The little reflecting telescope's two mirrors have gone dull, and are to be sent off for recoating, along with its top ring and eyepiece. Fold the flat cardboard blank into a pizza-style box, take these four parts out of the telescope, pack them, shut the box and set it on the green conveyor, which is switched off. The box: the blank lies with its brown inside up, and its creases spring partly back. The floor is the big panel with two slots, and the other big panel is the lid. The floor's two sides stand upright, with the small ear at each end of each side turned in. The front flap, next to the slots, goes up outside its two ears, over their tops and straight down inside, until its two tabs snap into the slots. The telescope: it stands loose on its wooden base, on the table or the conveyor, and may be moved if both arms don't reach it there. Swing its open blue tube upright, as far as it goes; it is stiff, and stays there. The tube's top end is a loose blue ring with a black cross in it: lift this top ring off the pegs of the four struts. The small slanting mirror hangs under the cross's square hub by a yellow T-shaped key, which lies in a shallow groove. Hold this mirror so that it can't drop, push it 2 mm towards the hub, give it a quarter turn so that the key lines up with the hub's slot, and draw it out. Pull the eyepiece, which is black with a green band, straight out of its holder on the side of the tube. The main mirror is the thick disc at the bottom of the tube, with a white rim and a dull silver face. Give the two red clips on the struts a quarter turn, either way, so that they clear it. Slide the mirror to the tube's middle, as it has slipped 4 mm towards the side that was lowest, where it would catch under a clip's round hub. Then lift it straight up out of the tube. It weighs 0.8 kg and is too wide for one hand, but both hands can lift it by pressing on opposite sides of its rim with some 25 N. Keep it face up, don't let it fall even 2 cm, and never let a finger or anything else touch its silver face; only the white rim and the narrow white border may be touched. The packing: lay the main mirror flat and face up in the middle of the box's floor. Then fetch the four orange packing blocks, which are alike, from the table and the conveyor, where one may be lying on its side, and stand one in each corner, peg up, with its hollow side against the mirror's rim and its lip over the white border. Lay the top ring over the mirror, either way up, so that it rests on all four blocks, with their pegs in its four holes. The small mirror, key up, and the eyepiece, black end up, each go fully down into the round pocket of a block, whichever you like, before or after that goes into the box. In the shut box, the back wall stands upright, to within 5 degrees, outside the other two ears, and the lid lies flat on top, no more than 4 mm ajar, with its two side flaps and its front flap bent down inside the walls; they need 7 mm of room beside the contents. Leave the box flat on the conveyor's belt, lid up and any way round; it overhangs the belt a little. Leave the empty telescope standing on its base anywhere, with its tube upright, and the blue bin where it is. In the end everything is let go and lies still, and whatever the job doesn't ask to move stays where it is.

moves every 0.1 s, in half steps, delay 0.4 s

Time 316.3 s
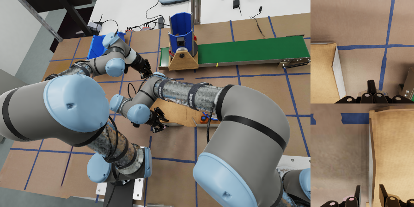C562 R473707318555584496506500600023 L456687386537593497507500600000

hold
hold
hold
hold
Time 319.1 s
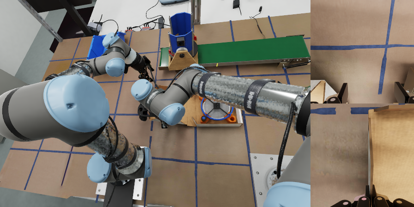C562 R479693318517598499506500600004 L456687386537593497507500600070

R528476496502500528496
R528474496500500530496
R530472496500500530496
R532470495501500532496
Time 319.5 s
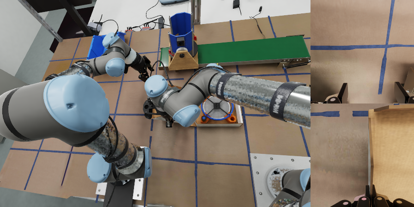C562 R482689318503600500506500600004 L456687386537593497507500600070

R528474496502500528496
R530478498502500530496
R532480497503500532496
R536482497503500534496
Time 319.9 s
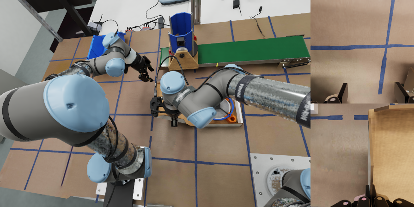C562 R486686317490600500506500600004 L456687386537593497507500600070

R532484497502500530496
R534486497503500532496
R536486497503500532496
R540484497503500534496
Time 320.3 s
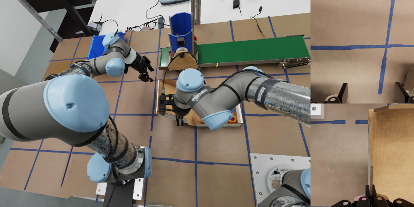C562 R489683317479598501506500600004 L456687386537593497507500600070

R536486497502500530496
R538486497502500530496
R538486497503500532496
R540486497503500534496
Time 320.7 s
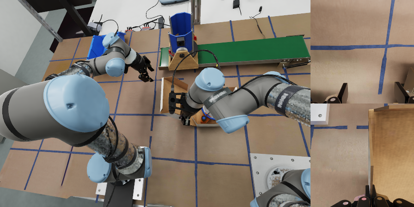C562 R493681317466594502506500600004 L456687386537593497507500600070

R534488497502500530496
R536490497503500532496
R538494497503500534496
R542496497503500538496
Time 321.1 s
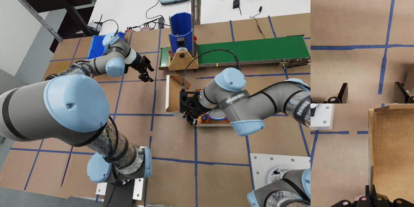C562 R498679317452588503506500600004 L456687386537593497507500600070

R534498495501500532496
R536500495501500532496
R538502495501500534496
R542502495501500536496
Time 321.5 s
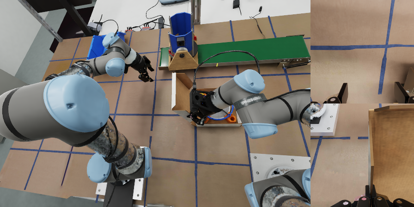C562 R502678316441581504506500600004 L456687386537593497507500600070

R536502495502500530496
R536502495503502532496
R538500497503502534496
R538500497503502534496
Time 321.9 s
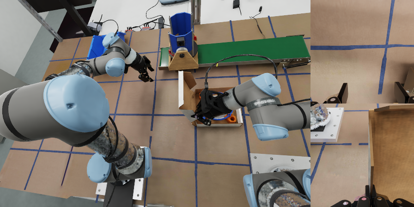C562 R507677316430571504506500600004 L456687386537593497507500600070

R534500497503500532496
R532504497503500532496
R530506498502500530496
R528508498500500530496
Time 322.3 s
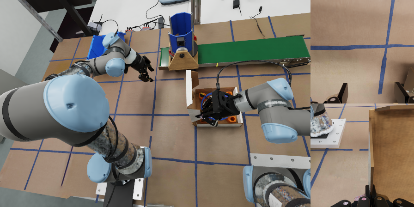C562 R511677316422563505506500600004 L456687386537593497507500600070

R526508498500502528496
R524508498500502526496
R522508496500502524496
R520508496502502522496
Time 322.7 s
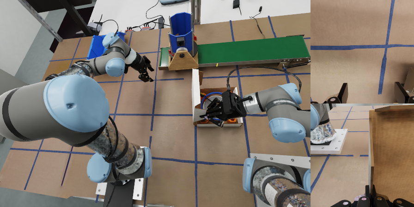C562 R515678315414551505506500600004 L456687386537593497507500600070

R518508497502500520496
R516508497501500518496
R514508497501500516496
R512506499501500514496
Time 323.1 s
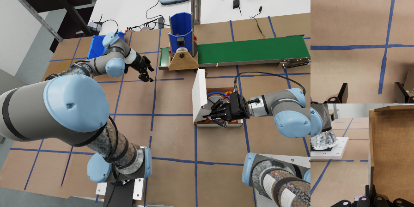C562 R518679315410542505506500600004 L456687386537593497507500600070

R510504499501500512496
R510504499501500512496
R510504499499500510496
R508504499499500510496
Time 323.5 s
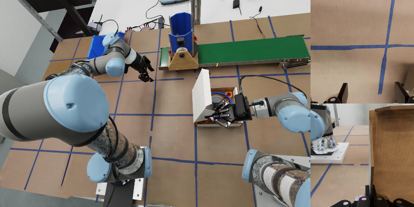C562 R520680315407535506506500600004 L456687386537593497507500600070

R508504499499500510496
R508504499501500508496
R508504499501500508496
R508504499501500508496
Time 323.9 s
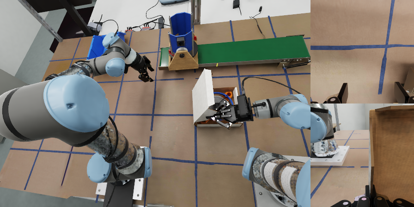C562 R521680315405530506506500600004 L456687386537593497507500600070

R508504499501500508496
R508502499501500508496
R508502499501500508496
R508502499501500508496
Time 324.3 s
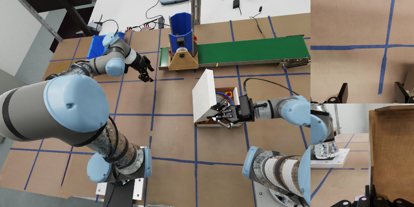C562 R522681315404527506506500600004 L456687386537593497507500600070

R508502499501502508496
R506504500500502506496
R504502500
hold
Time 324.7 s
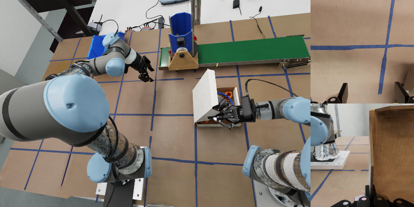C562 R523681315403524506506500600004 L456687386537593497507500600070

hold
hold
hold
hold
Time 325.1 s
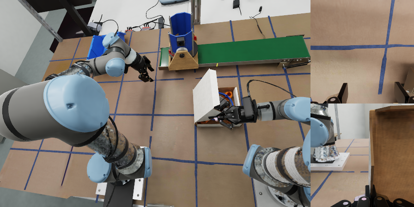C562 R524681315403521506506499600004 L456687386537593497507500600070

hold
L525506486
L584520443
L659538381
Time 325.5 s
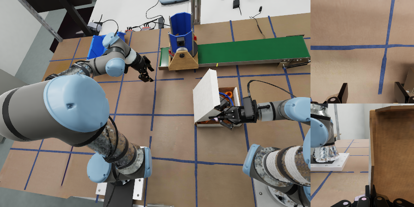C562 R524681315402521507507500600004 L456687385537593497507500600070

L721552309
L689544330
L693546289
L635532340
L628532323
L600526347
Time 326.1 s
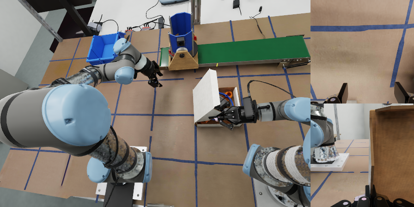C562 R524681315402521507507500600004 L476692371537593497507500600070

L571518384
L544512424
L523506458
L510504479
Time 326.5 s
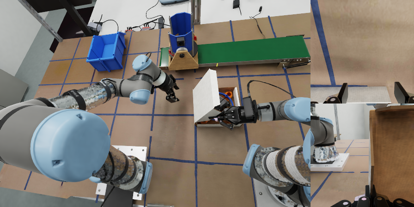C562 R524681315402521507507500600004 L492696352537593497507500600070

L505502490
L502500496
hold
hold
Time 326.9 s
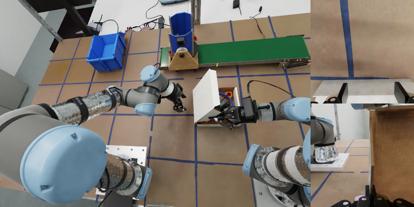C562 R524681315402521507507500600004 L499698341537593497507500600070

hold
hold
L506510500
L514520499
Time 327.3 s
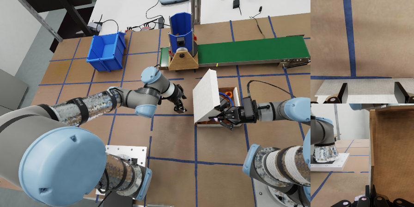C562 R524681315402521506507500600004 L499698340537593498507500600070

L520530498
L524538496500498500500
L524536494
L524538494
L524540496
L524542496
L524544498
